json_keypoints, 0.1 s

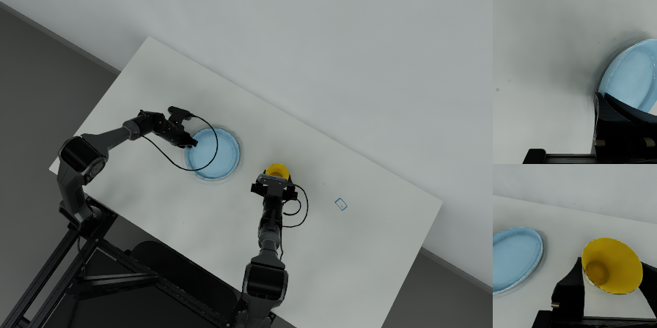R 423 -143 63, 78 27 -57, 34 -94 1, 71. L 377 174 19, 16 -33 -93, 11 -93 35, 3. Camera 129 -204 1347, 21 13 -97, 52 -86 0
{"right": {"points": [329.4, -176.4, 131.1, 407.2, -100.4, 62.9, 438.1, -186.4, 63.5]}, "left": {"points": [357.5, 213.5, 130.3, 378.2, 163.1, 22.8, 375.7, 185.0, 14.6]}}

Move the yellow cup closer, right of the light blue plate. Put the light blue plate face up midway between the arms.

{"right": {"points": [329.1, -176.6, 152.0, 408.9, -106.2, 83.4, 435.8, -182.0, 84.1]}, "left": {"points": [358.0, 213.3, 151.4, 379.5, 165.0, 43.2, 377.6, 183.7, 36.3]}}
